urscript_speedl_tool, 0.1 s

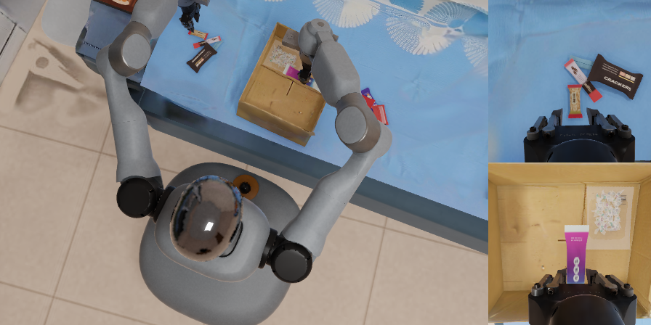R 204 1635 595, 3 100 -5, 42 3 90, 32. L -170 1677 803, 7 100 -4, -35 -1 -94, 40. Camera 1737, 0 98 19, 100 0 0

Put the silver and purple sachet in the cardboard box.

speedl(in_tool([0.025, 0.000, 0.187, 0.00, 0.05, 0.01]), a=5) # right
rq_move(193) # right
speedl(in_tool([0.006, -0.001, 0.089, 0.00, 0.00, 0.00]), a=5) # left
rq_move(156) # left
